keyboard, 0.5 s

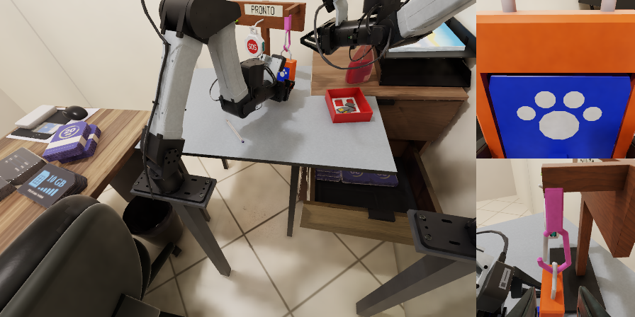R 166 242 665, -73 20 65, 66 1 75, 29. L 102 382 697, 63 19 75, 76 2 -65, 70. Camera 438, -10 73 68, 99 14 0

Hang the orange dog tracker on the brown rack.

L> z28
